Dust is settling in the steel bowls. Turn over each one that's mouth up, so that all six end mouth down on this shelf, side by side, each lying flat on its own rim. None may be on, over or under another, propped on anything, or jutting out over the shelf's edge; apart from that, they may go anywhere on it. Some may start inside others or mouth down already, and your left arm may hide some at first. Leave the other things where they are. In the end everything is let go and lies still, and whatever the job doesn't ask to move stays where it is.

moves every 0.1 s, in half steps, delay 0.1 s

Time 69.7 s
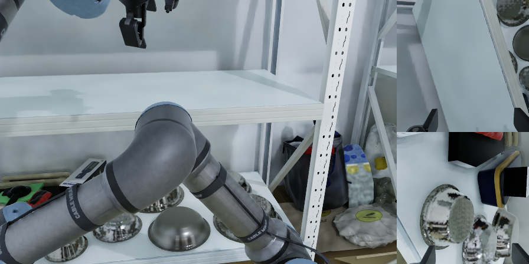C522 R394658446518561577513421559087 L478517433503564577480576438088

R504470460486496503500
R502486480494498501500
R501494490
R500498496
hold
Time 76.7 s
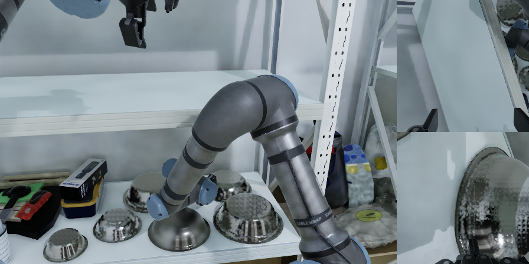C522 R523684537549567556545426550000 L478517433503564577480576438088

R506504517
R506502517
R506502517
R507502515
R505502511
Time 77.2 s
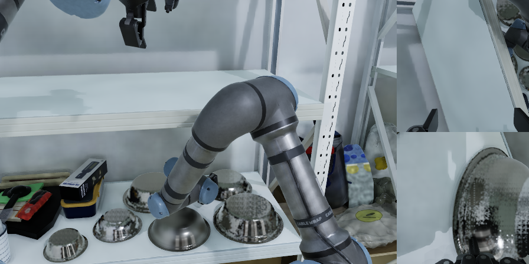C522 R524684540549567556545426550000 L478517433503564577480576438088

R498496500
R493488489
R492478483
R488470479
R490464479
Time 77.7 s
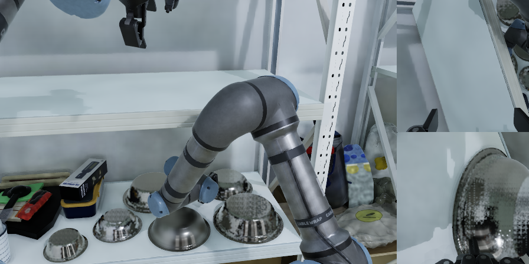C522 R523682539549567555545426550000 L478517433503564577480576438088

R490462481
R492458483500500498537
R491458485500500498537
R493456487500500500540
R493456487500500500540
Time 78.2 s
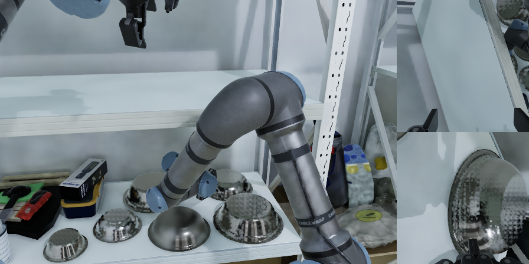C522 R522676536550567555545426550014 L478517433503564577480576438088

R493456489500500500540
R493456489500500500540
R493456489500500500540
R493456489500500500540
R495466493500500500534
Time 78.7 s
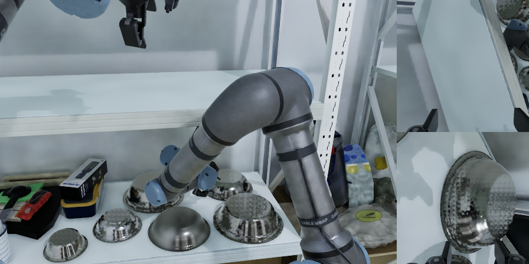C522 R522670534550567555545426550067 L478517433503564577480576438088

R496476496500500500520
R496486498500498500508
R496492500500498500507
R496496500
hold
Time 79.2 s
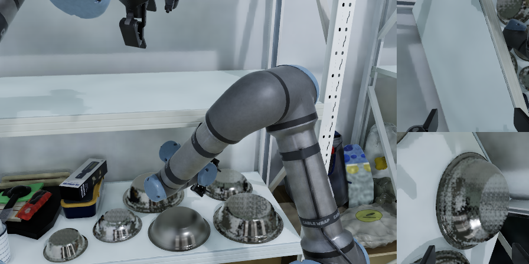C522 R521667534549567555544426550087 L478517433503564577480576438088

hold
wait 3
R489496489
R458482456498492504500
R419464405493484505500
R379446343489472509500
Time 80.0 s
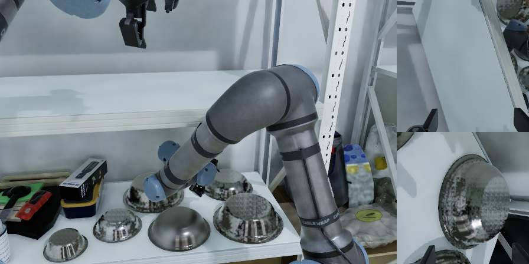C522 R518665531548568556544426551087 L478517433503564577480576438088

R357434283485462513500
R384448313487468511500
R392450278485464511500
R412460254483460510500
R436472299485468509500
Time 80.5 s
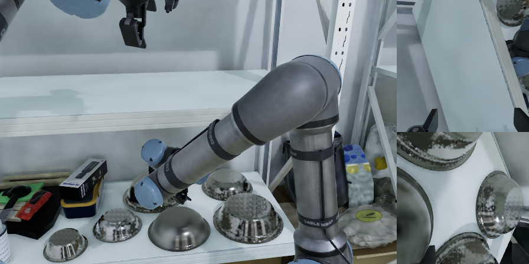C522 R499657501533574558538433564087 L478517433503564577480576438088

R454480280483464506500
R476492278481464506500
R492502280481464504500
R506510302484466502500
R513512349486474501500
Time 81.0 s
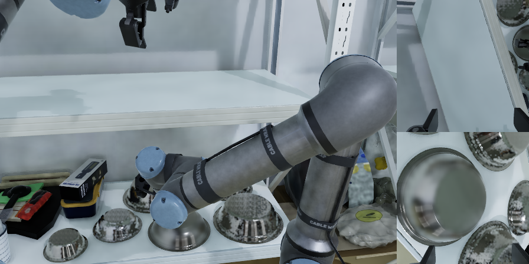C522 R493654468519580556527440576087 L478517433503564577480576438088

R514510401492482501500
R512508443494490499500
R507504471
R505502486
R503502494
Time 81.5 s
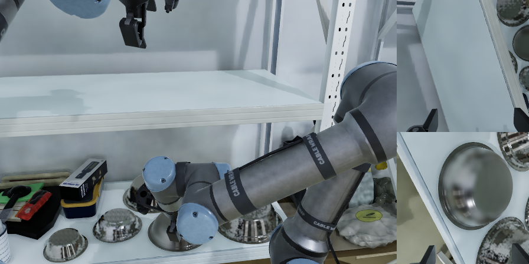C522 R494656456515583554521444580087 L478517433503564577480576438088

hold
hold
hold
hold
hold
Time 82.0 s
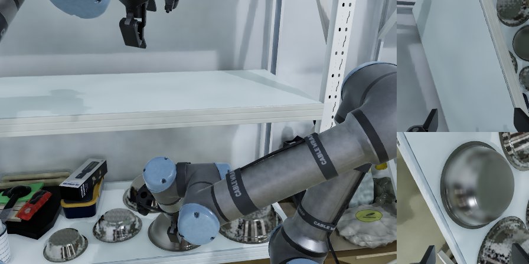C522 R495656455515583554521444580087 L478517433503564577480576438088

hold
hold
hold
hold
hold
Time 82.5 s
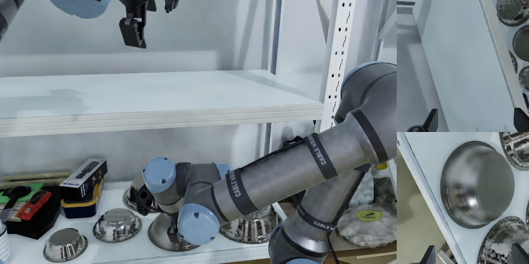C522 R495656455515583554521444580087 L478517433503564577480576438088

hold
hold
hold
hold
hold
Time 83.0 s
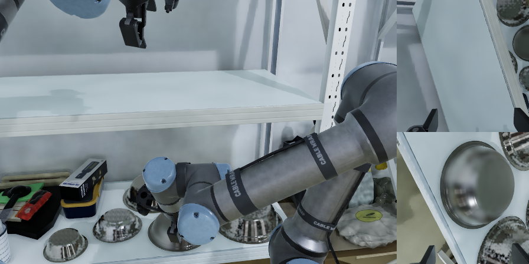C522 R495656455515583554521444580087 L478517433503564577480576438088

done
